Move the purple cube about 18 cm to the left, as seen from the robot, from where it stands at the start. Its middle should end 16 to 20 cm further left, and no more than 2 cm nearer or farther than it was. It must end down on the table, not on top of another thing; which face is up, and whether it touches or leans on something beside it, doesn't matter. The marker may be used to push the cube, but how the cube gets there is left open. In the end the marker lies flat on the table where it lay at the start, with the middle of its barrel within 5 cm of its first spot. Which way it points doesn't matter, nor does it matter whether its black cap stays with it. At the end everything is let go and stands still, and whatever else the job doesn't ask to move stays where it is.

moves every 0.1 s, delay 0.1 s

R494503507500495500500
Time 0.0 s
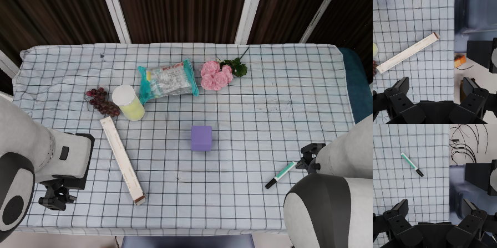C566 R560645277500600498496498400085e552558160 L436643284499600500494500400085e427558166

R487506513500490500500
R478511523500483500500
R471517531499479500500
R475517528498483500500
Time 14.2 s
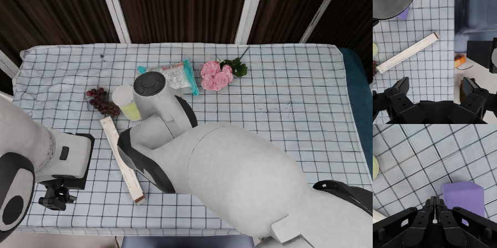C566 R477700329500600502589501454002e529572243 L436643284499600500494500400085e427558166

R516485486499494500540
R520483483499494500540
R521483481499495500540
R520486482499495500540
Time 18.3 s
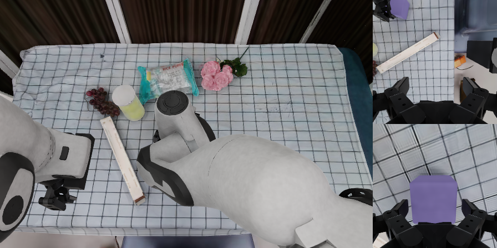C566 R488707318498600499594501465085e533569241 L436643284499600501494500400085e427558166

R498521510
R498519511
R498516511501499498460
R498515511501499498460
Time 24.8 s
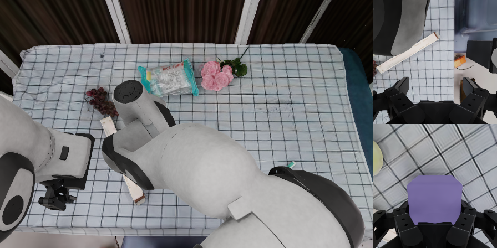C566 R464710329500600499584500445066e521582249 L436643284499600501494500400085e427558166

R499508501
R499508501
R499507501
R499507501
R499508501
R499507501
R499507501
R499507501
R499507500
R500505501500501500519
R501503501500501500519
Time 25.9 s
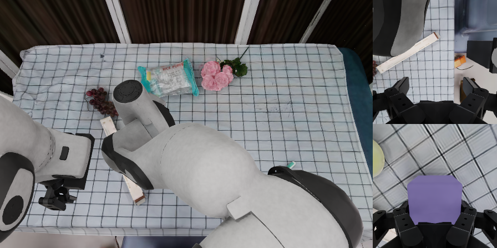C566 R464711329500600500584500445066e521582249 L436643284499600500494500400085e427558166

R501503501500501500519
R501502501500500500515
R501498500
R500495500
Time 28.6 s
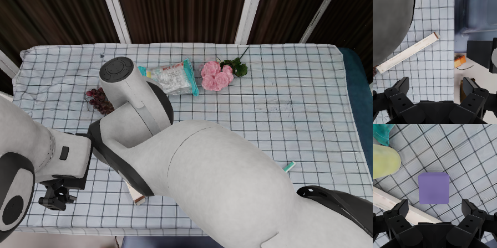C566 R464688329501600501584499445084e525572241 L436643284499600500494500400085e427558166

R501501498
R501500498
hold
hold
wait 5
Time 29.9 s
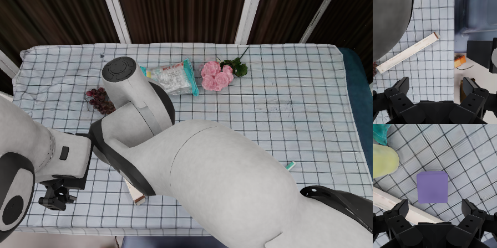C566 R465688328500600500583500444084e526572241 L436643284499600500494500400085e427558166

hold
hold
hold
hold
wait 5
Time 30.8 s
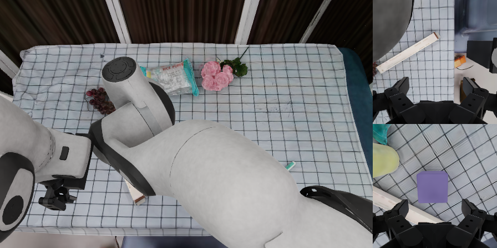C566 R465688328500600499583500445084e526572241 L436643284499600500494500400085e427558166

hold
hold
hold
hold
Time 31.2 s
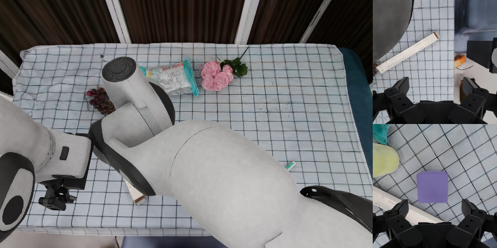C566 R465688328500600499583500445084e526572241 L436643284499600500494500400085e427558166

done
